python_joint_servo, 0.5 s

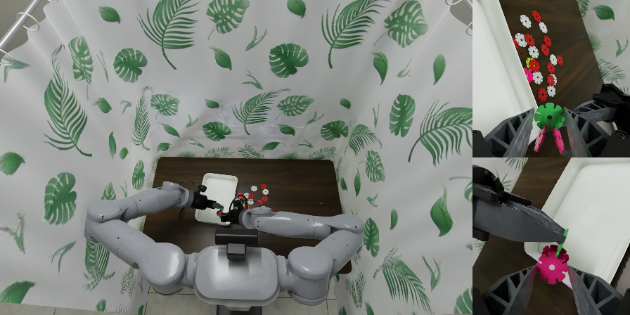R joints -42 -46 -2 -120 105 8 -35, 301 78 118, 32 65 -69, 39 -75 -53, 31. L joints 10 -29 33 -96 -108 25 -29, 332 94 116, 2 -81 -58, -38 -54 75, 31. Camera -122 -12 1320, 52 3 -85, 3 -100 -1
right.servo_j([-0.735, -0.796, -0.038, -2.094, 1.840, 0.132, -0.605])
right.gripper.move(0.031)
left.servo_j([0.173, -0.505, 0.581, -1.681, -1.879, 0.438, -0.507])
left.gripper.move(0.031)

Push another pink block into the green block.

right.servo_j([-0.732, -0.796, -0.034, -2.092, 1.841, 0.132, -0.605])
right.gripper.move(0.024)
left.servo_j([0.173, -0.505, 0.581, -1.682, -1.879, 0.438, -0.510])
left.gripper.move(0.024)
